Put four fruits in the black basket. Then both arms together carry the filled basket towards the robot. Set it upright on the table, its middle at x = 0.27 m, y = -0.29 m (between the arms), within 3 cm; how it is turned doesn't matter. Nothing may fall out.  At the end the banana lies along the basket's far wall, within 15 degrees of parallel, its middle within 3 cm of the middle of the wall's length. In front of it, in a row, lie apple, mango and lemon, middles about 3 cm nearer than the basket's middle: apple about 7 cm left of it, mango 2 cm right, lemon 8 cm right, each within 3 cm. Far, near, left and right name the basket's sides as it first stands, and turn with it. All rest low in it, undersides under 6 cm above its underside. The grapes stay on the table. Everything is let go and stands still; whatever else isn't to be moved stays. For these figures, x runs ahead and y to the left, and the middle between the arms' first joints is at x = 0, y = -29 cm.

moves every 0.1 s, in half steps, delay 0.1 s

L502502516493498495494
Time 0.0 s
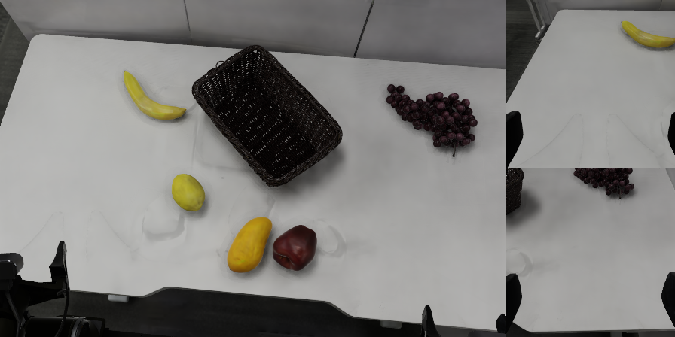C568 R574676266509553584600498491100 L413676289488552585599509508100

L504504530489498491494
L509510567477492481483
L515510599470488474486
L523514632464484470478
L531520651463480466484
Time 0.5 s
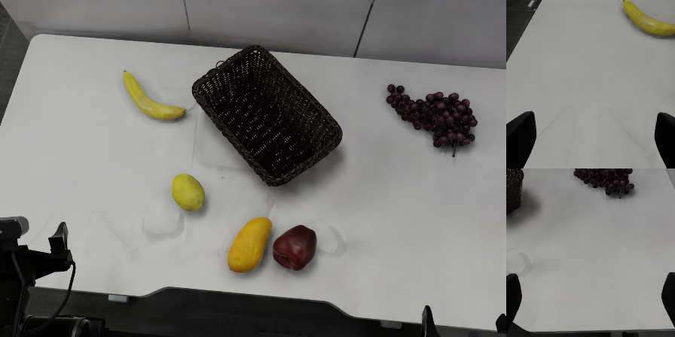C568 R574676266509553584600498491100 L415679299490567574599501513077

L541528662463474466492
L541536666466470470500
L543542668468468474500
L545548666471466475500
L549556661471464477500
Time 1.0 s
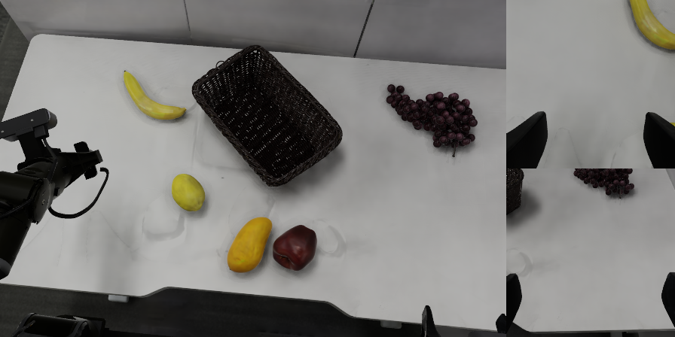C568 R574676266509553584600498491100 L422687331495587549593486534066

L550562657473462479500
L551572649471460481500
L552580643471458481500
L548584625474460483500
L544588611474462485500
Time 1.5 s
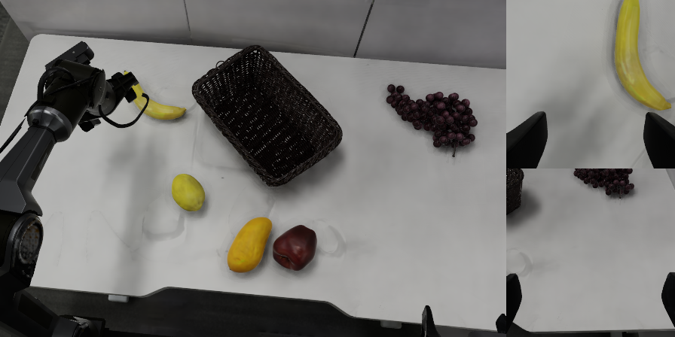C568 R574676266509553584600498491100 L431701365495595531578484560066

L534574578480470488500
L525558551485476492500
L515532524491486495500
L509514509494494497500
L508506501
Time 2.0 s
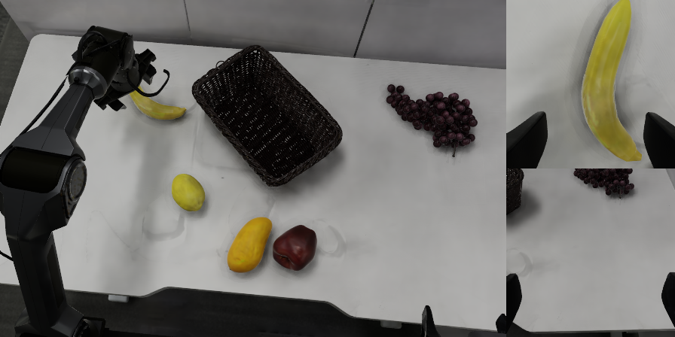C568 R574676266509553584600498491100 L436713379497598520566487574066

L506504499
L506504497
L506504497
L504504498
hold
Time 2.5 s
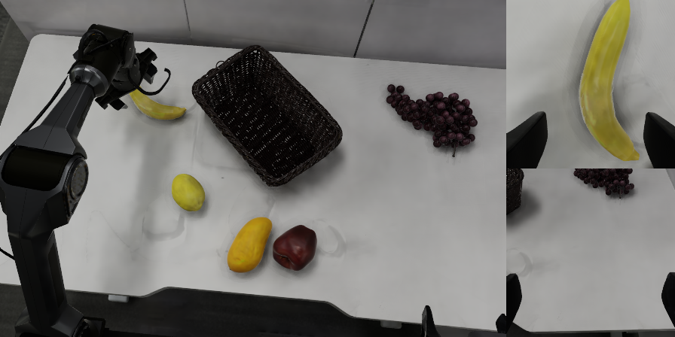C568 R574676266509553584600498491100 L436714379497598519565487575066

hold
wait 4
L502516504
L505532505
L507558509
L506578513500498502500
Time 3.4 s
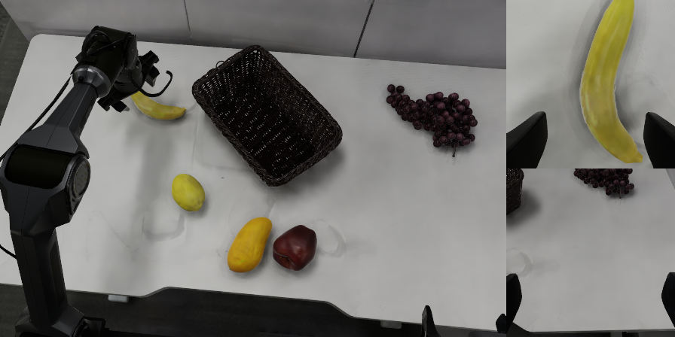C568 R574676266509553584600498491100 L437717379497598518565489575066

L504576514
L502564512
L497544510
L495530511
L495518507
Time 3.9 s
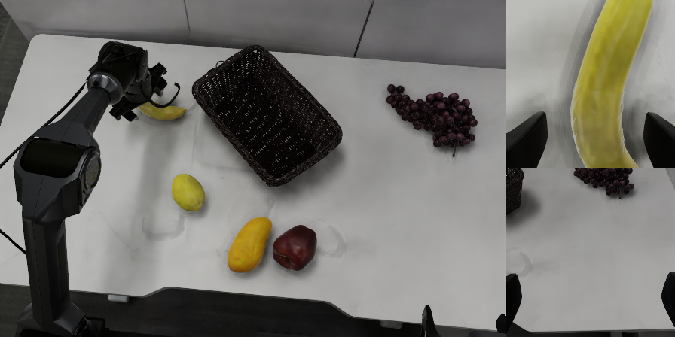C568 R574676266509553584600498491100 L438729381497599516564489576066

L495512505
L495508505502502502484
L494508503502502502484
L494506503502502502460
L494506503502500502460
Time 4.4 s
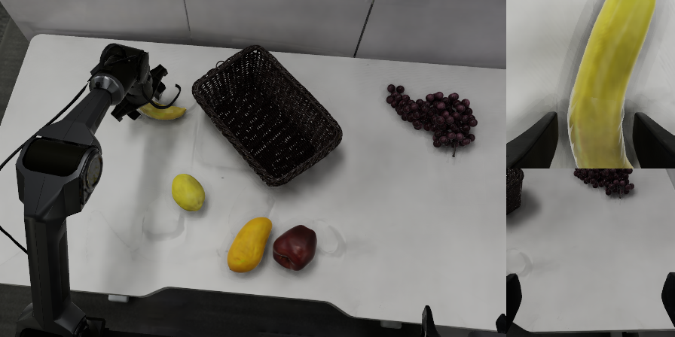C568 R574676266509553584600498491100 L439731381498599517565489576044

L494484499502500502464
L493462493502502502466
R493506509495498507500 L495414476502506502466
R488510518488496514500 L495370460502512502466
R467524539471492528500 L532350450504520499490
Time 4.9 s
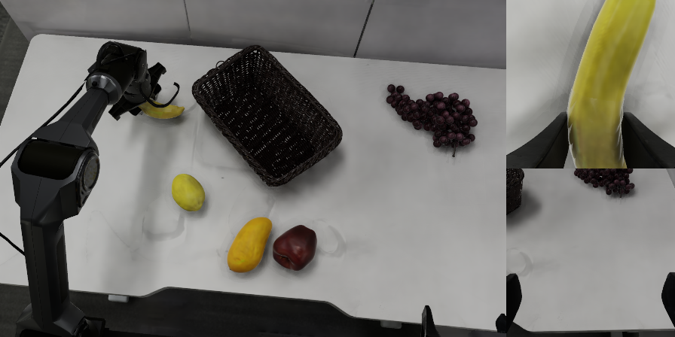C568 R573677266508555583600499491100 L438725380497598517565488575034

R449534557461488541500 L569352443503526496490
R417544573448492549495 L621386450507526493490
R393550582440496554495 L654414460509524491490
R377556580439508544500 L676440476513518490490
R363554578443514540500 L683454483515514488490
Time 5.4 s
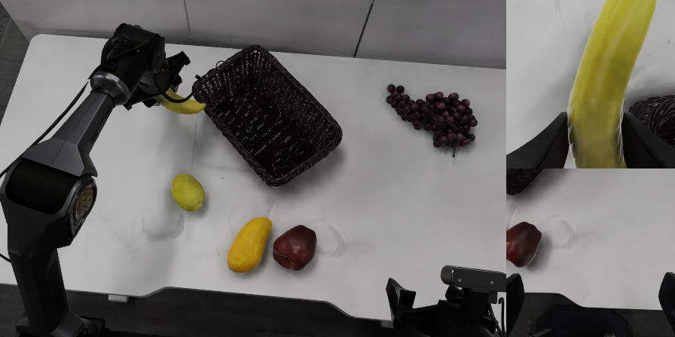C568 R559686278483580558597525494096 L458701371503598522577484562034

R357560568448522533500 L682476487515510488490
R361566566451526524500 L678496488515510490490
R370572555458530517500 L666514491515508494490
R381576547461530513500 L657524494517506494490
R413566533473524507500 L617526499514504496490
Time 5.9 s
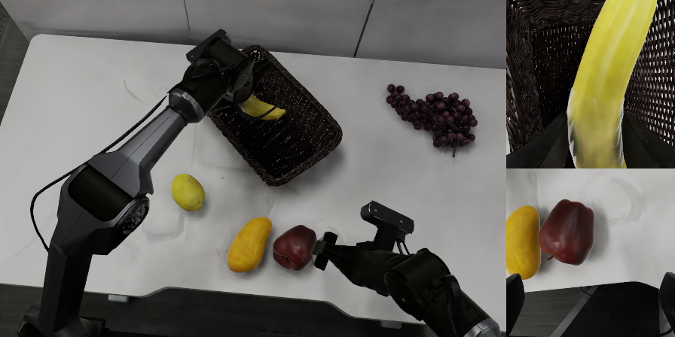C568 R532701290475593528588534467096 L497699368513594530581472552034

R439548526480518504500 L583524504512502497490
R466526514490512503500 L543510507508500499490
R481512508496506502500 L513498510508498499490
R491502505 L499490510506498499490
R495500505 L497490508
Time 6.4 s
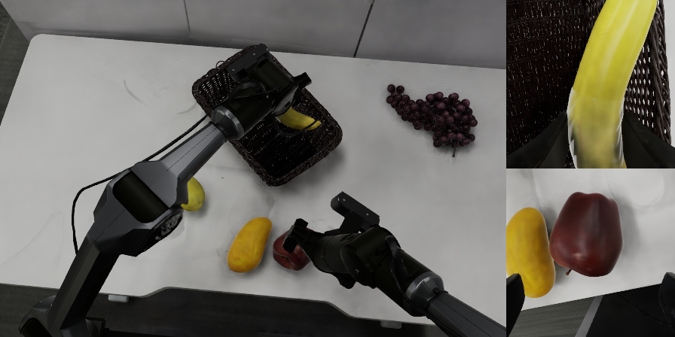C568 R523708294475595520584531455096 L511705367514593534581469549034

R494500503 L497490508
R494502503 L497490508
R494500503 L497490508
R496500502 L499492506
L499492504
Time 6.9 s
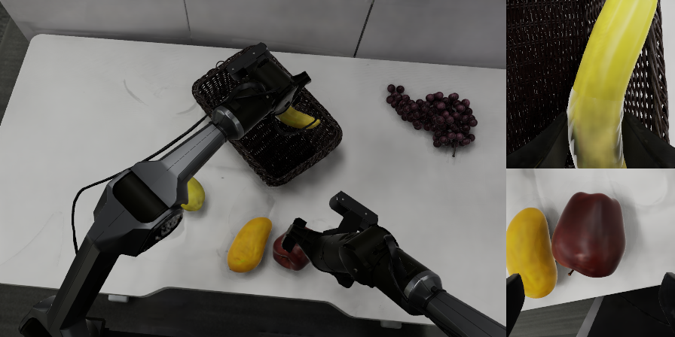C568 R522709294475595520583532455096 L511705367514593535581469549034

L500492502
L500494502
L498494502
L500494502
L500494502
L500498500
hold
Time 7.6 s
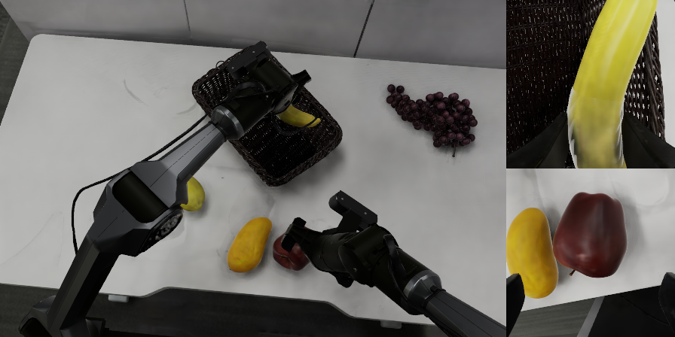C568 R522709294475595520583532455096 L511704368515592536581468549034

hold
hold
hold
hold
hold
hold
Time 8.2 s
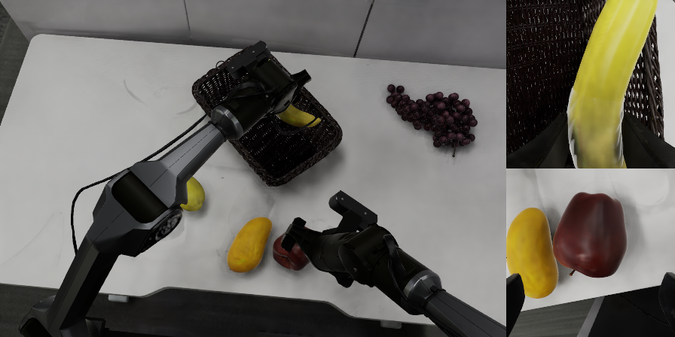C568 R522709294475595520583532455096 L511704368515592536581468549034

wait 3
L500522502496500501490
L501544504494498501490
L501584506488498503490
L501622504483498506490
R497516504 L502626500481498506490
R491534507 L502608500482498504490
